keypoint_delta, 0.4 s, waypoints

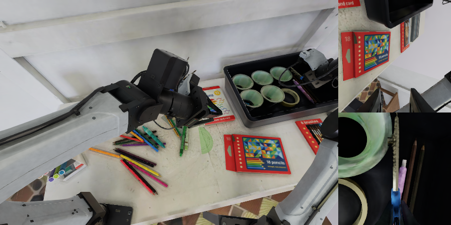R 536 488 432, 13 88 46, 85 -34 40, 7. L 102 358 203, 84 53 6, 53 -85 5, 30. Camera 567, -4 86 51, 100 4 0

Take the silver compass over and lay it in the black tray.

R514529502511500498498505493 L500500500502496500498504500
